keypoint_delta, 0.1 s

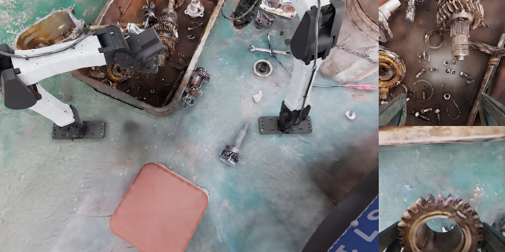R 184 734 628, -28 96 4, 42 8 91, 75. L -163 721 430, 4 89 46, 99 1 -11, 74. Camera 894, -1 96 27, 100 1 0

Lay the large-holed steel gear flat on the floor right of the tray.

R518490491515505551477492477 L500500500505500500496500500
